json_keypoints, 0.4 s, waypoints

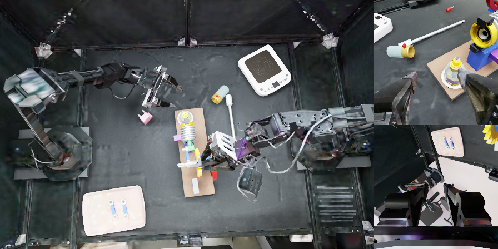R -98 -19 345, -33 74 -58, -26 -66 -70, 23. L 169 52 114, -35 -86 -38, -92 40 -6, 54. Camera -158 24 1053, 23 -1 -97, -4 -100 0
{"right": {"points": [-58.3, -108.4, 414.5, -92.0, -4.9, 359.5, -103.2, -33.3, 329.6]}, "left": {"points": [210.3, 154.5, 159.4, 135.0, 66.2, 111.7, 202.3, 36.9, 116.3]}}

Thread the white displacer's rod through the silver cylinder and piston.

{"right": {"points": [21.1, -109.4, 358.8, 8.1, -35.6, 262.7, 8.0, -72.8, 243.3]}, "left": {"points": [210.3, 154.5, 159.7, 134.2, 66.6, 111.9, 203.0, 36.6, 116.5]}}
